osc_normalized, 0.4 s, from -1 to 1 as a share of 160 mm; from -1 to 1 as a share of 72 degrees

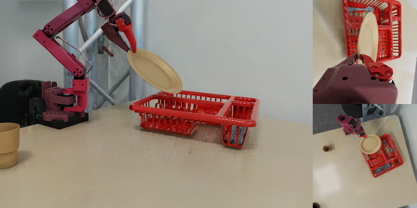R 137 96 200, 48 34 -81, 85 5 53, 4. Camera 534 -484 219, -48 85 -22, 86 50 4

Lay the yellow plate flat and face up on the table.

[0.004, 0.037, 0.163, 0.080, -0.107, 0.030, 1.00]
